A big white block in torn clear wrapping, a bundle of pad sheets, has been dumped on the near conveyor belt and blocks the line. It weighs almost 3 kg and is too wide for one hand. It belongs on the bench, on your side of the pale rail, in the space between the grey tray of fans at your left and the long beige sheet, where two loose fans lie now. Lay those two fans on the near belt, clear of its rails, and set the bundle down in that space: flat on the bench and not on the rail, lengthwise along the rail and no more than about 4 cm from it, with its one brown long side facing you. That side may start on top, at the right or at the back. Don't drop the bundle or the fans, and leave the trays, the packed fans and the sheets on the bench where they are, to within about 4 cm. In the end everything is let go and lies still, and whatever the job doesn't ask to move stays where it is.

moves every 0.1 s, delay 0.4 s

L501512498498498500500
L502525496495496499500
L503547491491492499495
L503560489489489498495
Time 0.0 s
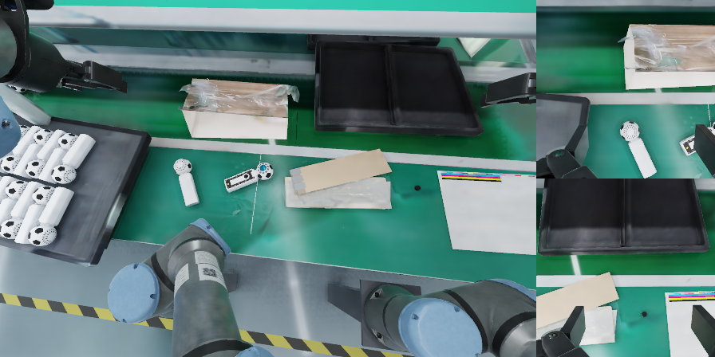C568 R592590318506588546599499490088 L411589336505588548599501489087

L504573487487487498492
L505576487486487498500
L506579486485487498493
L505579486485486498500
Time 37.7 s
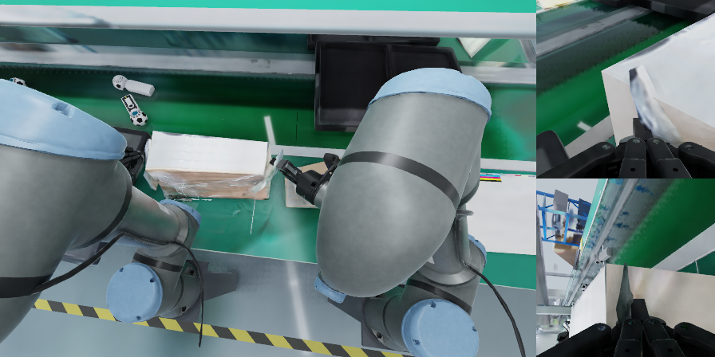C568 R489658326432531566537593494000 L396659337563548561566507425000

hold
R499500500 L501500500
R497500500 L503500500
R497500500 L503500500
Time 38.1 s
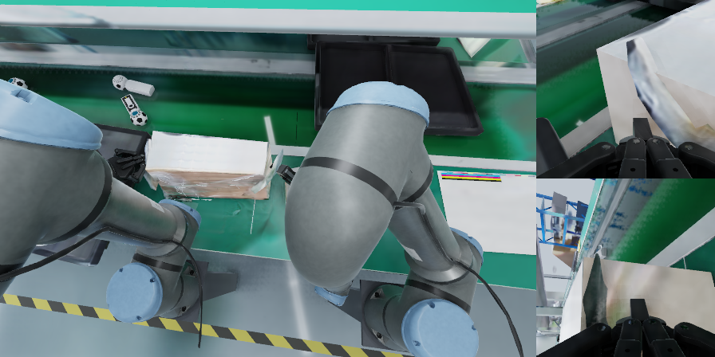C568 R489662326432531567537593494000 L396663337563548561566507425000

R497500501 L503500500
R499499501
hold
R500499500
R499500500
L501500499
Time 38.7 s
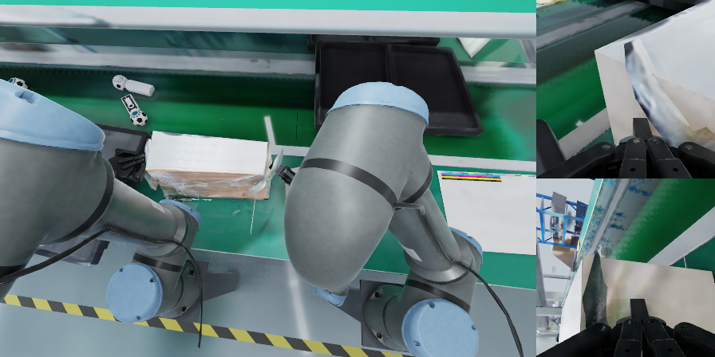C568 R488662326432532567537593493000 L397663337563548561566507425000

R498500500 L502500499
R497500500 L502500499
R497500500 L502500500
R497500500 L502500500
R497500500 L503500500
R497499500 L503499500
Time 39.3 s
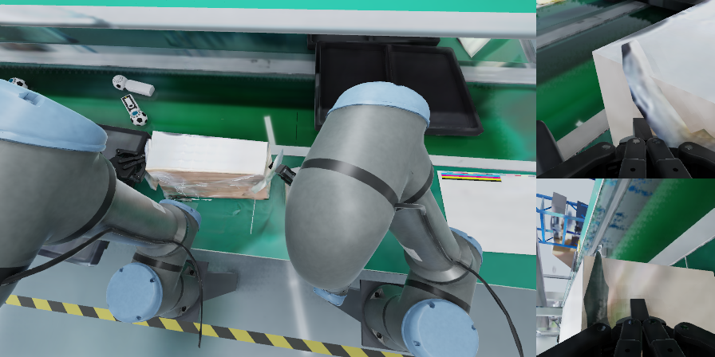C568 R488662326432531567537593494000 L397663337563548561566507425000

R497498500 L503498499
R497497500 L503497499
R496496500 L503497499
R496495500 L503497500
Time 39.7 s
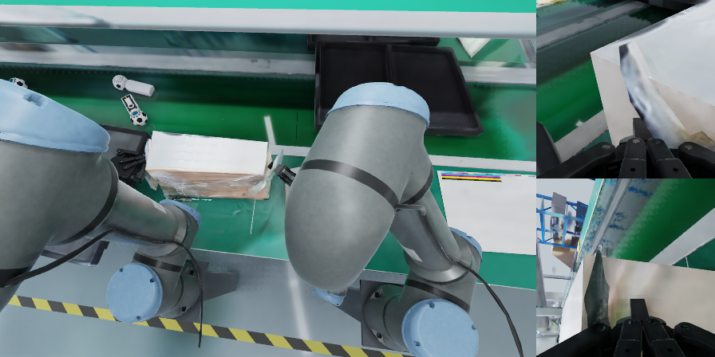C568 R487662326433531567537593493000 L398663337563548561566507425000

R496494499 L503497500
R496494501 L503497500
R497494502 L504497501
R497495505501498501500 L504497502
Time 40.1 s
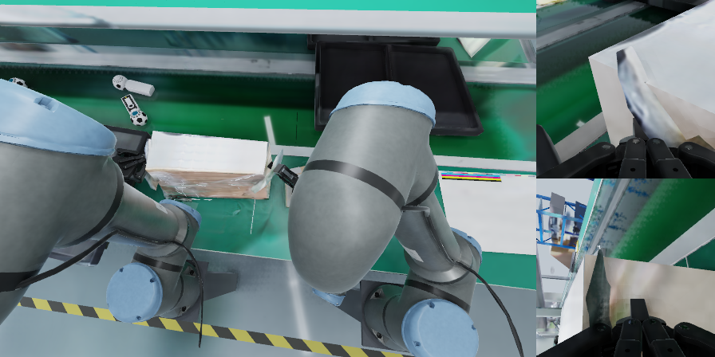C568 R487662326433532567538592493000 L398662337563548561566508425000

R497495505 L504498503
R497496506 L504499503499499499500
R497496503 L504500502
R497497503 L504501502
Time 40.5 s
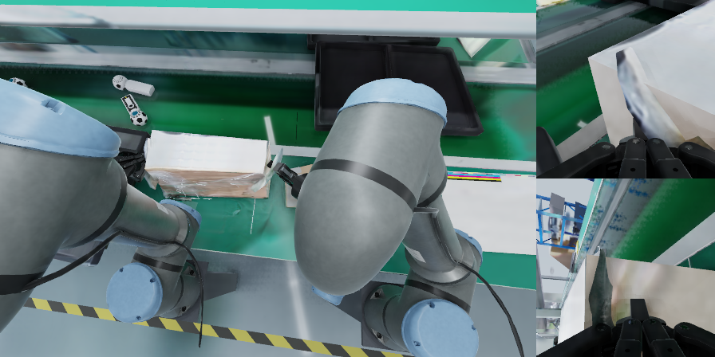C568 R487661327433532567538592493000 L398661337563548561566508426000

R497497502500498501500 L504501501
R497498503 L504501502
R497498503 L504501502
R497497503 L503501502
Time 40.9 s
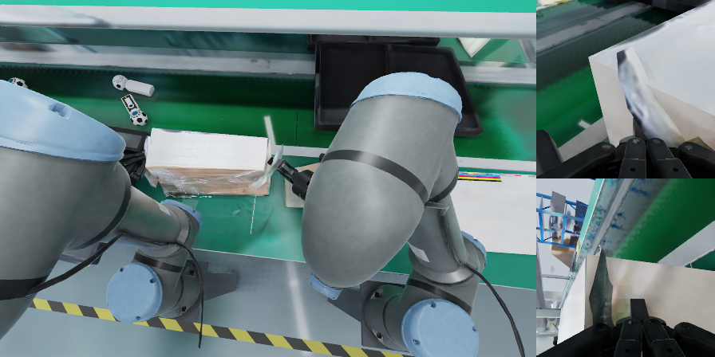C568 R487661329432532566538592494000 L398661338562548562567508426000

R497498502 L503502501
R497498501 L503502500
R497498501 L503502501
R497499502 L504502501500499499500
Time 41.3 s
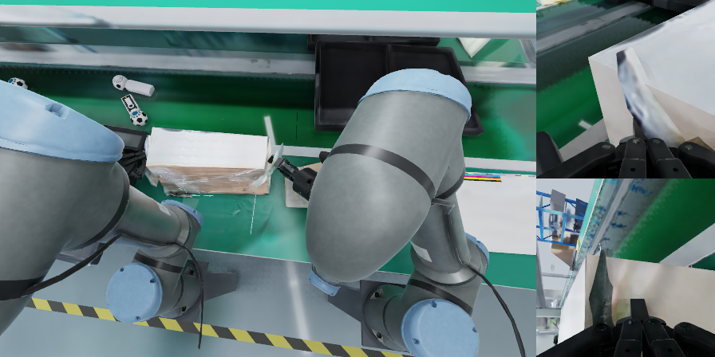C568 R487661330432532566538592494000 L398661339562548562567508426000

R497499502 L504502501
R497499501 L504501500
R496500500 L503502500
R496500500 L503503500
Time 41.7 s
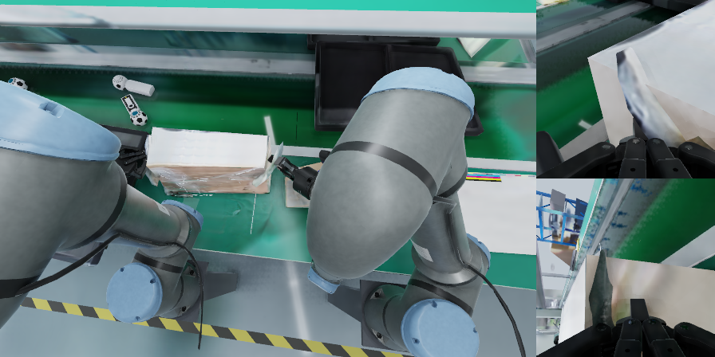C568 R487661331432532566538592494000 L398662340562549562567508426000

R496500500 L503503500
R497501499500498500500 L504503500
R497502499 L504503499
R497502499 L504504499
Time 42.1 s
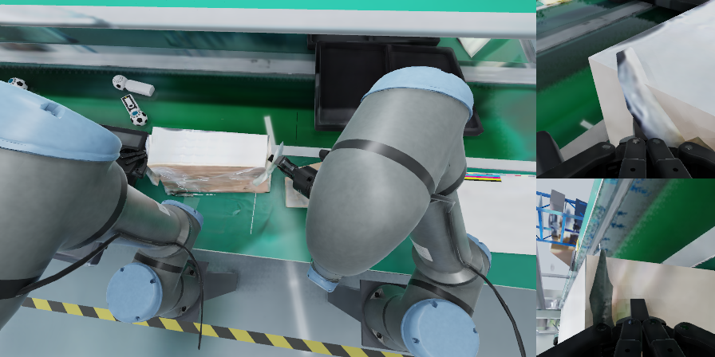C568 R487661332432532566538592494000 L398662340561548563568508427000

R497502499 L504504499
R497502499 L504503499
R497502499 L505503498
R497502499 L505502498
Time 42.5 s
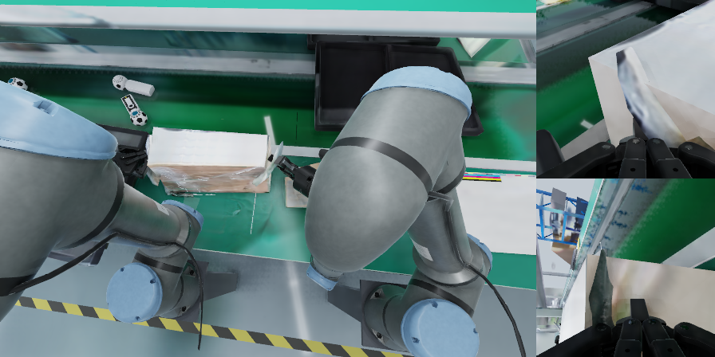C568 R487662332431532565537593494000 L398663340561548563568508427000

R497502499 L505502498
R497502499 L504502498
R497502499 L504502498
R497502499 L505502498
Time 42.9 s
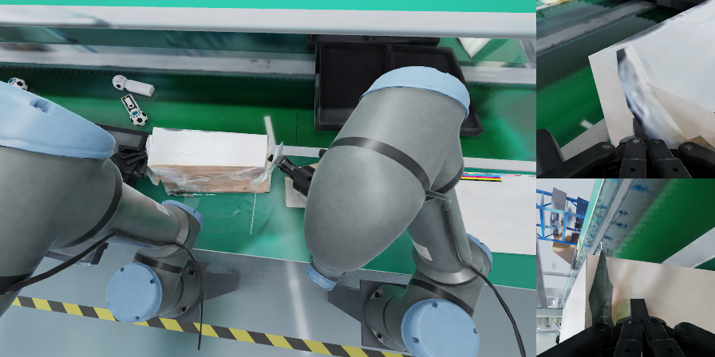C568 R487662332431532565537593494000 L398663341561548563568508427000

R497502499 L505502498
R497502499 L505502498
R497502499 L504502498
R498502499 L504502498
R498502499 L505502498
R504502499 L501502498
R510502498 L498502499
R519502497 L494502499
R524501497 L490501500
R518499500500500500514 L483492500500500500514
R510497502 L478485499
R504492504501500500514 L473475497501499501514
R505488505 L470472496502499502500
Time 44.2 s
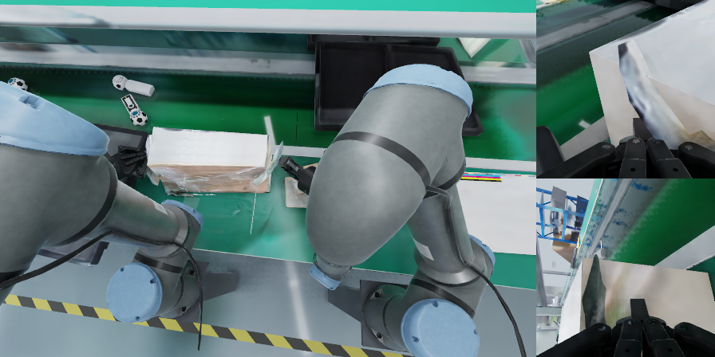C568 R490662331431532565537593495000 L398664340562548562568507427000

R507483508501501500516 L477475497502499502516
R509481510500501500516 L486481498501499501515
R511476512500501500538 L498486499500500500537
R513472514500500500526 L501487499499501499525
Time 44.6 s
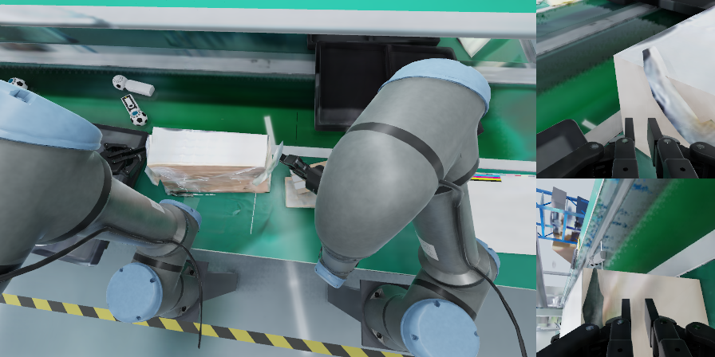C568 R495661332431532565537593495014 L390658340561548563568508427014

R514469515500500500540 L497482498498502499540
R514469515500500500532 L490476496498502498531
R511473513500499500535 L489477497499501499535
R510477511500499500528 L493485498500500500527
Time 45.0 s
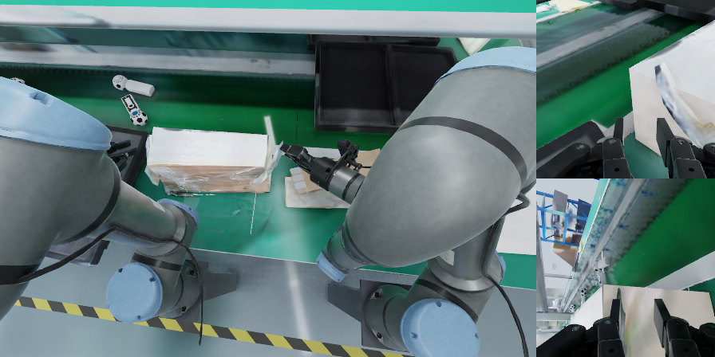C568 R498654335431532565537593495037 L385651339561547564569509428036

R505488506500499500516 L498494499500500501514
R503495502 L498497499
hold
hold
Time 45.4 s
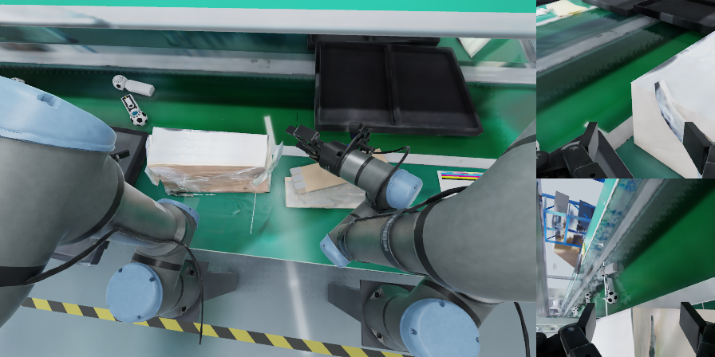C568 R503644340431532565537593495072 L383644338563547562568506427073

hold
hold
hold
hold
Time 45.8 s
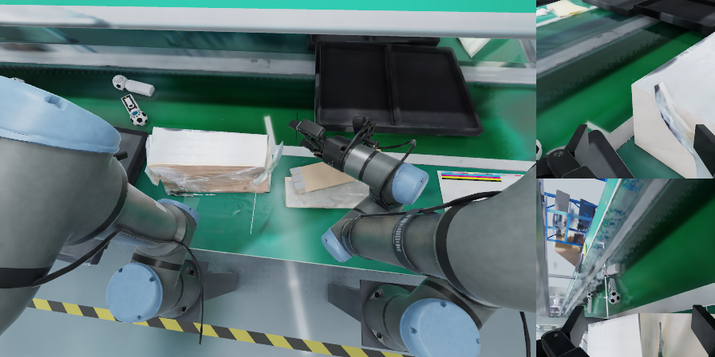C568 R504641341430532564537593495088 L383643338562548562568507427087

hold
hold
hold
hold
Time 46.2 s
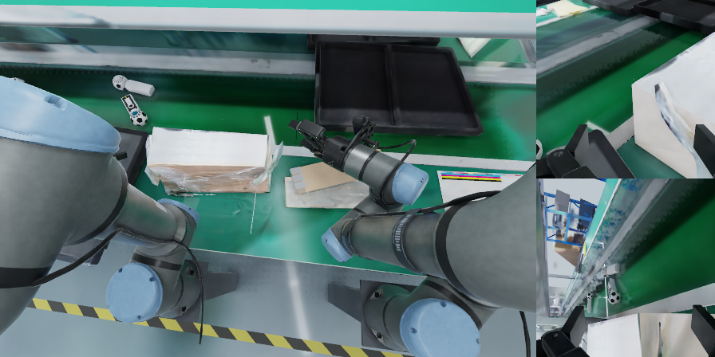C568 R504641341430532564538593495088 L383643338562548562568507427087

hold
hold
hold
hold
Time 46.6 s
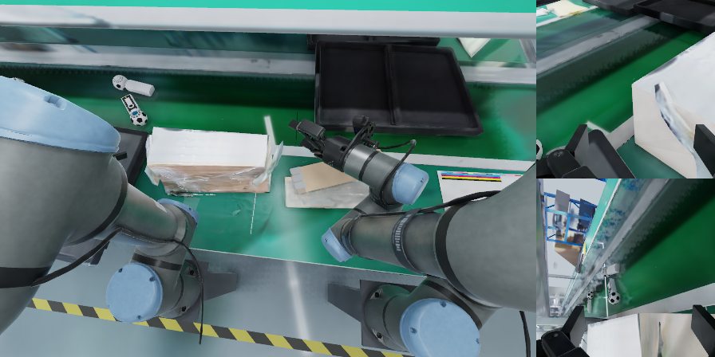C568 R504641341430532564538593495088 L383643338562548562568507427087

done
